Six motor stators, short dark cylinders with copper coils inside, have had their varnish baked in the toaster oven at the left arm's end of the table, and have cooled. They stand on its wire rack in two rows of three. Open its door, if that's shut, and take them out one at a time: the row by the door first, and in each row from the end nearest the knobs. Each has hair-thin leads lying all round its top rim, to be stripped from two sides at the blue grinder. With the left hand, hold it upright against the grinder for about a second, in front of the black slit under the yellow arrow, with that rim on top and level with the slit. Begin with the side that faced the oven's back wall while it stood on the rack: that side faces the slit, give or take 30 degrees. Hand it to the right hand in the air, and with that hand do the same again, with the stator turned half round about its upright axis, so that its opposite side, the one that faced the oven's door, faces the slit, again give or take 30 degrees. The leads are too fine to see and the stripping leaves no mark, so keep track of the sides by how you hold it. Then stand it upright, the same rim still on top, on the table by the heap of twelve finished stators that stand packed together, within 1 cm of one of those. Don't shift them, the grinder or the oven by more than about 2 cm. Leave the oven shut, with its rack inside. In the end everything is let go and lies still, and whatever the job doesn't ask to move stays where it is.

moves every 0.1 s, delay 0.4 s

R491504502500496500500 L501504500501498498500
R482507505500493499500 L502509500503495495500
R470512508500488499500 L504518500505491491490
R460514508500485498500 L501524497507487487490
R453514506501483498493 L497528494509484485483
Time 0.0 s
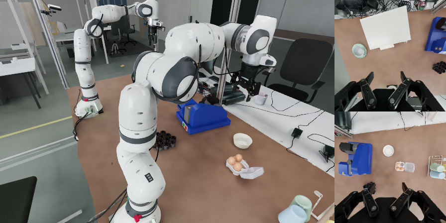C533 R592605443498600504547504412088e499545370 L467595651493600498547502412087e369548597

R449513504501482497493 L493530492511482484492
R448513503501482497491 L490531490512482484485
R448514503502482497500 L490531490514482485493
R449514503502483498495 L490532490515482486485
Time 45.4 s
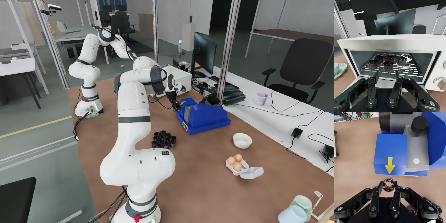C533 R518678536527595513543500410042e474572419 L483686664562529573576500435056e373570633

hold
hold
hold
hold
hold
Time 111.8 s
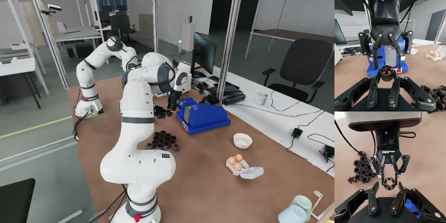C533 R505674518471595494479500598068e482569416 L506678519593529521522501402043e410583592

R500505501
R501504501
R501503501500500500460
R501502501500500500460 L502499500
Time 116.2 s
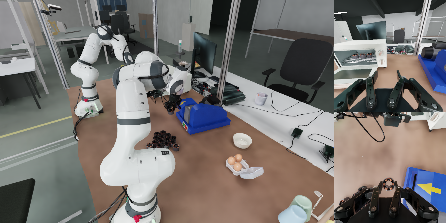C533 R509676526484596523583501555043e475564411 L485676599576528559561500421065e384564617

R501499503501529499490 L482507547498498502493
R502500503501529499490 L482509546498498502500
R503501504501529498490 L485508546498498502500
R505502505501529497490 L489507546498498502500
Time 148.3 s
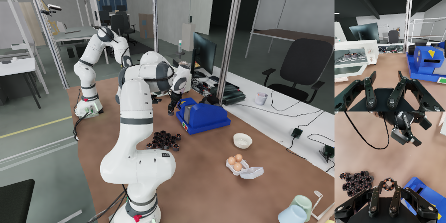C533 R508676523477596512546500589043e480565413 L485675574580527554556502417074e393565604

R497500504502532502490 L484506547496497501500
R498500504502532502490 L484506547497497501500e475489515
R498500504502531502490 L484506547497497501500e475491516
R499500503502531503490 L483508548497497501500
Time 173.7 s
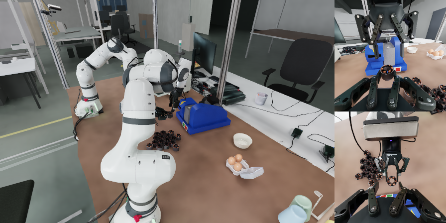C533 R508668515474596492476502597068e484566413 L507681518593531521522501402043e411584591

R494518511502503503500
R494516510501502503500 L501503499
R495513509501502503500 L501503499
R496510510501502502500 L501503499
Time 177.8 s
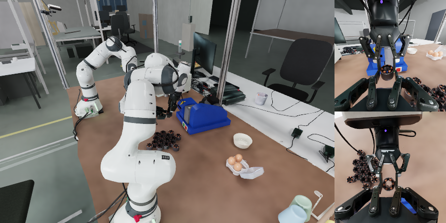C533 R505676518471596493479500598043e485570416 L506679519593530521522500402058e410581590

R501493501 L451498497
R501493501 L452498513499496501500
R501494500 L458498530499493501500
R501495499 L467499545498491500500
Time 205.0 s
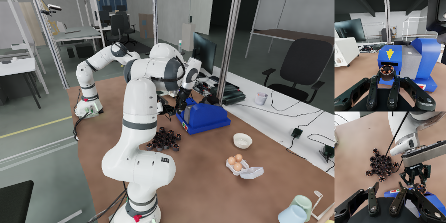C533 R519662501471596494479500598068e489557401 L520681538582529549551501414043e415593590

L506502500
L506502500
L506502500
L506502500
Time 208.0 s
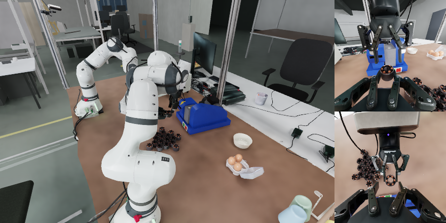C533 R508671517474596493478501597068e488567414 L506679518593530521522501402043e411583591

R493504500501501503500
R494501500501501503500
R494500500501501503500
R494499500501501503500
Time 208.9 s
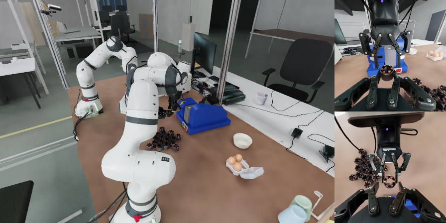C533 R507674518474596493477501597068e488569415 L506678519593529521522500402043e410583591

R500498498
R500497499
R499497499
R499497499
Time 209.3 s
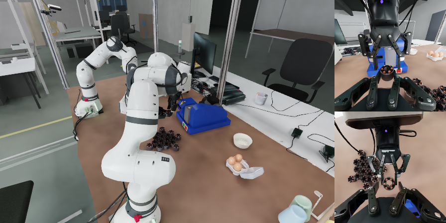C533 R506675518472596493478501598068e488569415 L506678519593529521522500402043e410583591

R499498498
hold
hold
hold
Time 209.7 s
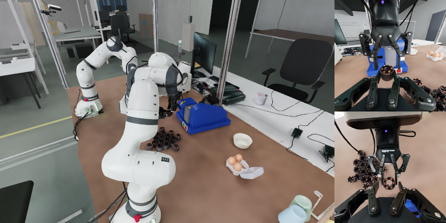C533 R506674518471596494479500598068e488568415 L506678519593529521522500402043e410583591

hold
hold
hold
hold
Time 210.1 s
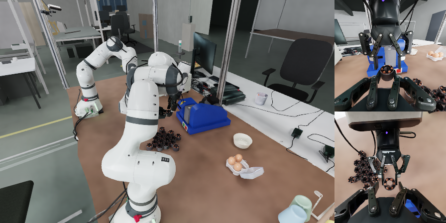C533 R505674518471596494479500598068e488568414 L506678519593529521522500402043e410583591

hold
hold
hold
hold
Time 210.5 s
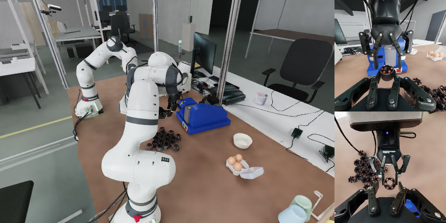C533 R505674518471596494478500598068e488568414 L505679519593529521522500402043e410583591

R499505501500500500483
R497510501500500500483
R497510501500500500483
R496508501
R497506502
R498505502
R498504502499500500460
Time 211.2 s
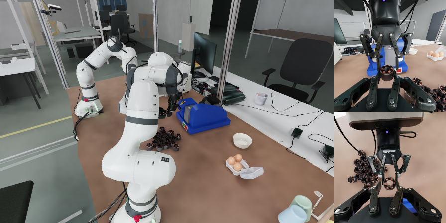C533 R505675518471596494478500598052e488568414 L505679519593529521522500402043e410583591

R498503502499500500460
R498503502499500500460
R499504500499500500460 L501499502
R499504500499500500460 L501499502
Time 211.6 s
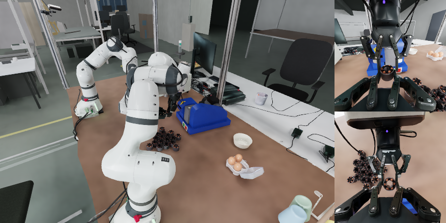C533 R505675517471596494478499598050e488568414 L505679518593529521522500402043e410583591

R499504500499500500460 L501499502
R499503500 L501501501500500500537
R499502500 L500502501500500500537
R499502500 L500502501500500500537
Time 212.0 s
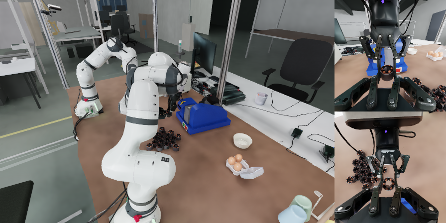C533 R505675518471596495478499598044e488568414 L505679518593529521522500402043e410583591

L500502501500500500528
L489501499500501501515
R501495502 L476501496
R502492503 L463499495500500501500
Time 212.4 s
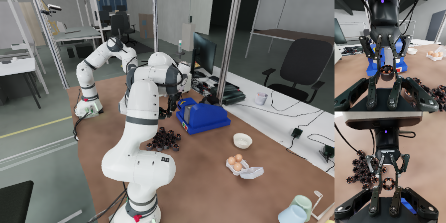C533 R505676518471596495478499598044e488568414 L506679518593529521522500402059e411583591

R502491502 L451496497
R501493501 L452497514500495501500
R501495498 L457497531499492502500
R501497497 L466498547499490501500e480471506
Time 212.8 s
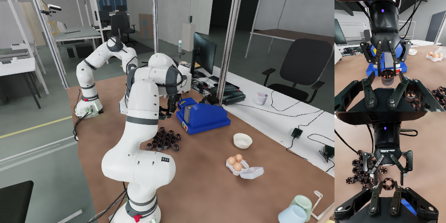C533 R504678518471595493478500598044e488569415 L505678517594528521522500402080e410583591

R501498497 L472498556499488501500e479470510
R501499498499504500490 L474498560499488501500
R501499499499508500490 L474498558498488501500
R501500501499515500490 L473500556498488501495
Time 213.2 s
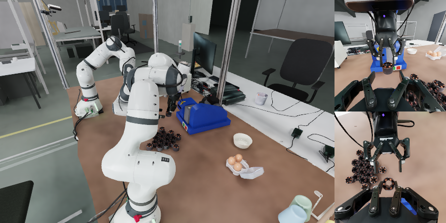C533 R504676519471596494478499598044e488569415 L496677518593528525525501403080e409581591

R501500503500520500490 L472502555498488501495
R500501505501525500490 L471505554498489501490
R500501505502527500490 L471507553498489500495
R499502503502528500490 L471509553499490500487
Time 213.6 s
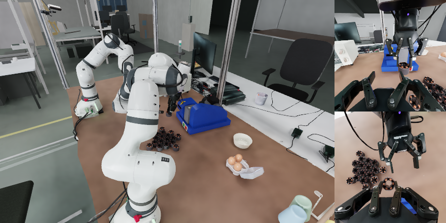C533 R505676518471596494482501598044e488569415 L492677533589528535536501407080e406577594

R498501502501528500490 L471510553499490500492
R498501502501528500490 L471512553499490500484
R498501502501529500490 L472513553499490500491
R498501503502529500490 L472513553498490500483
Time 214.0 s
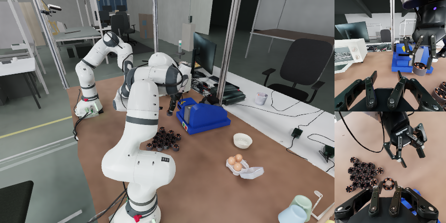C533 R506676521471596501506501600044e488568414 L488678546585528544546501411070e404575598

R499501502502529500490 L472513552498490501491
R499501502501528500490 L471513552499490501483
R499501502501528500490 L471513552499490500491e489496518
R499500502501529500490 L471513552499490500483e490498520
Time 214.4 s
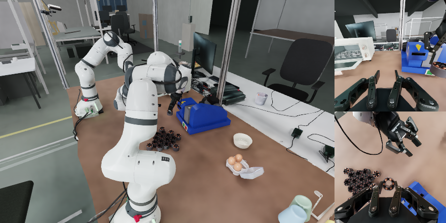C533 R507676522472596508534501594044e487566412 L484681560581528552554501416053e402575602

R499501503502529500490 L471514551498490500491
R499501502502529500490 L471516549498491500483
R499500502502528500490 L472518548497491500492
R500500502502528500490 L473518546498491500484e492509527
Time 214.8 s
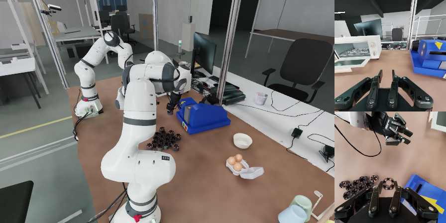C533 R508676524476596516559501581044e485564411 L481685574576528559561501421035e401575606

R500500502502528500490 L474518545498492500491e491511530
R500500502502529500490 L476520544497493499482
R500500502501529500490 L477524544496493500491
R500500502501528499490 L479526544496494500492
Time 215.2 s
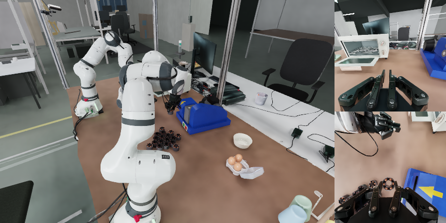C533 R508676526482596522580501560044e482563410 L476688588570528566568502427017e399576611

R501499502501528499490 L482526542497496500500e488518534
R502500502501527498490 L486527540496498500500e487519536
R504501502501527498490 L487530540496498500500
R505502502501527497490 L487530536496499501500
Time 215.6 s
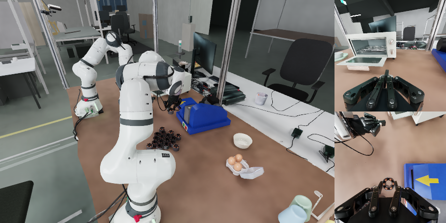C533 R509677527489596526594502534044e479562410 L473692602564527571574502433000e397578618

R506503503500527496490 L489528530496499502500
R507504504500527496490 L493521517496500502500e491511519
R507506505500527496490 L495514506496500501500e492509515
R507507507500526496490 L495511500496501501500
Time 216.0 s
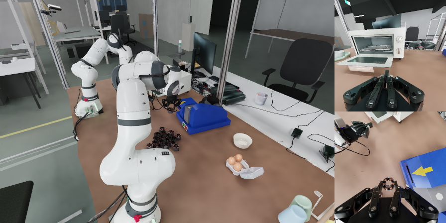C533 R508676529495596529600503505044e475562409 L472697615563526573576501434000e394582626

R508507508500526495490 L494510497496500502500
R509506510500526495490 L494509497497500502500
R509505512500527495490 L494509498497500502500
R508505512500526495490 L494508499497500502500
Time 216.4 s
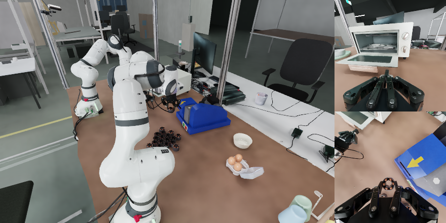C533 R509675529503596528597504476044e471562410 L471701621563526573576501435000e392585630

R508505511499526495490 L495506499498500502500
R508504511499526495490 L496503500
R508504511499526495490 L497500499e495503507
R514504512499523495490 L498499498e496502505
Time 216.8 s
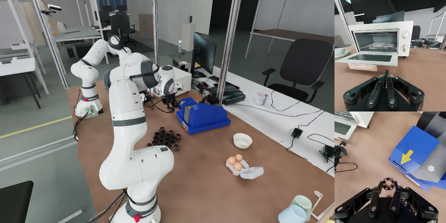C533 R509676529511596525586504449044e467564411 L470702621563527573576500435000e392586631

R518505513499519495490 L498499498
R520505512499515495490 L497499499
R517505510499509495490 L498498500
R515505509499506495490 L499498500
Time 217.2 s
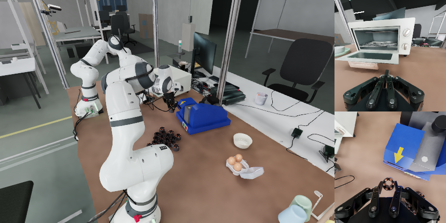C533 R510676531517596520568503427044e463568414 L470703621562529573576500435000e391587633

R514505509499504496490 L500497501
R515505508499503496490 L500497501
R516505508499503496490 L500498501
R517505508499504496490
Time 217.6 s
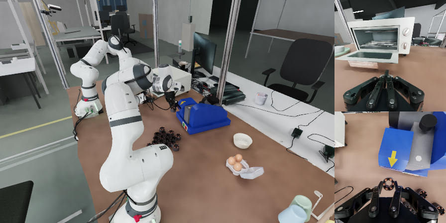C533 R513676533521596517556502417044e461572416 L469704621562530572576500435000e391587633

R514506508499503497490
R511506507499501497490
R508506506499500497490
R506506505500500497490
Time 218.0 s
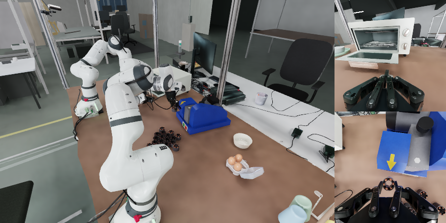C533 R516676534522596516552502415044e461573418 L469703621562529572576500435000e391587633

R505506505
R505505505
R505505505
R504504504
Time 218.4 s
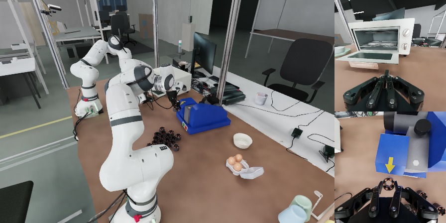C533 R518676534523596515551501414044e462574419 L469703621562529573576500435000e391587633

R504502503
R503500502
R502498501
R501498500
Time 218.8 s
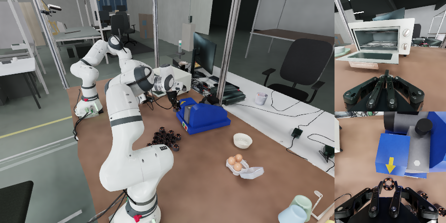C533 R518677535524596515550501414044e462576419 L469703621562529573576500435000e391587633

R500498499
R499499498
R498499498
R498499498
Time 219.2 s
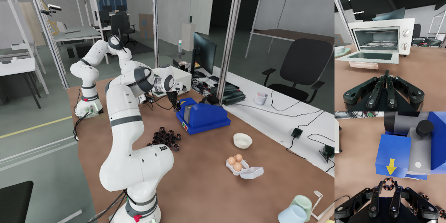C533 R519678536526596515551500414044e462577420 L469703621562529573576500435000e391587633

R498499498
R498499498
R498499498
R498499498
R498499498
R498499498
R498499498
R498500498
R498500498
R499501498
R499500498
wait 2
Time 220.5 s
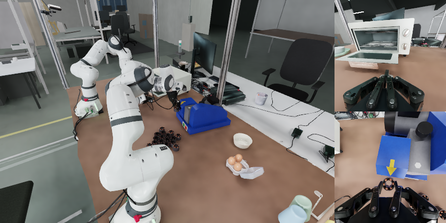C533 R519677536526595515551500414044e462576420 L469703621562529572576500435000e391587633

hold
hold
hold
R503500501
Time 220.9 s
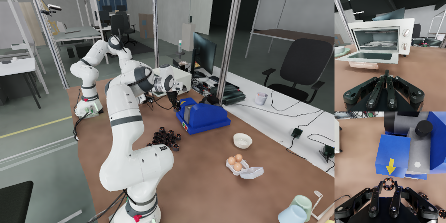C533 R519677536525596515551500414044e462576420 L469703621562529573576500435000e391587633

R506500502
R506500502
R509500503
R512500504
R512500505
R510500505
R507500506
R505500506
R505500506
R505500506
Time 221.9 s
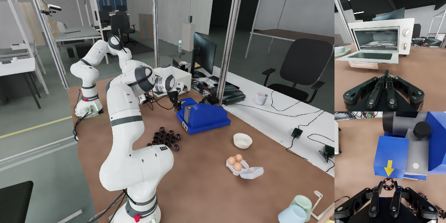C533 R520677535525596515550500413044e463576420 L469703621562529573576500435000e391587633

R505500506
R505500506
R506500505
R506500505
R506500505
R506500505
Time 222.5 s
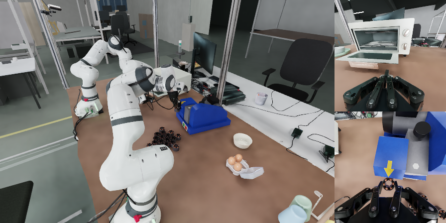C533 R521677535525596515550500413044e463576420 L469703621562529573576500435000e391587633

R506500505
R506500505
R506500505
R498500497 L506501506
R490500490 L511501512
R480501480500501499490 L517503518
R469502470500503499490 L521505520
R460503463499509500490 L519500517
R456504459499514500490 L515494513
R456505459500519500490 L510486507
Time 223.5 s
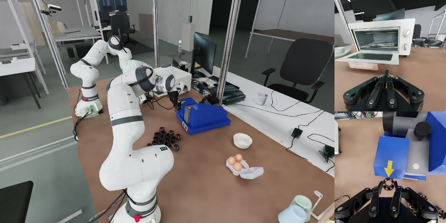C533 R520677535525596515550500414044e463575420 L470703622562528573576500435000e391587633

R458506461500522500490 L505480504498502502500e485475495
R460507461500524500490 L504472505498502502500e481467494
R461506462500525500490 L503464507
R462506462499525500490 L504456510
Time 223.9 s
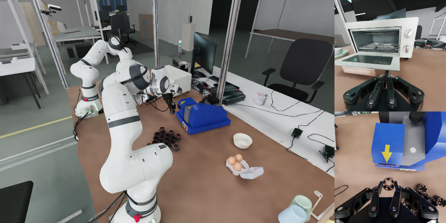C533 R510679529527596512543500410044e457572415 L475703627562527574577500436000e390587634

R462505462499525500490 L505452512
R462504463499525500490 L507452515
R462504463499525500490 L508454517
R462504464499525500490 L510457520
